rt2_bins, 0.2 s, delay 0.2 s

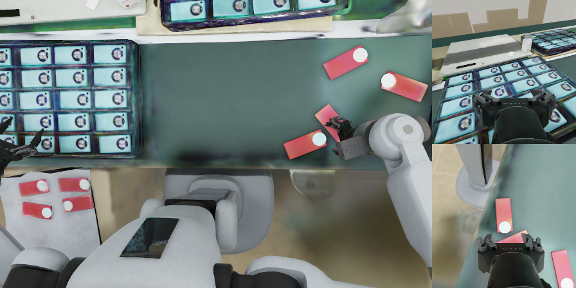R 250 -407 229, -5 23 -97, 95 31 3, 73. L 300 482 319, 78 -26 -57, -32 -95 -1, 102. Camera 310 -189 1215, -8 12 -99, -1 -99 -12

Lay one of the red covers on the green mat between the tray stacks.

0 127 129 125 126 130 134 75 128 128 128 128 128 128 0
